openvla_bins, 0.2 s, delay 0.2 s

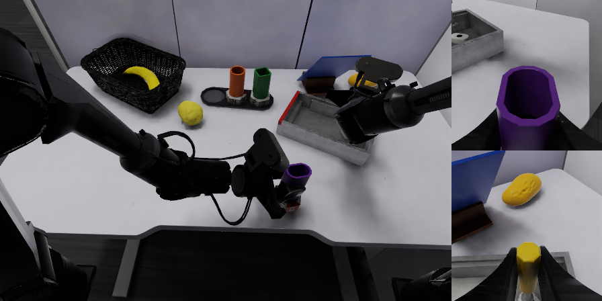R 320 -124 615, 48 -35 81, 85 41 -33, 16. L 132 62 520, 88 8 46, 27 72 -64, 34. Camera 536, -1 -63 -77

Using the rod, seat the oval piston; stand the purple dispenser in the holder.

128 128 128 128 128 128 0 124 129 127 127 126 127 0
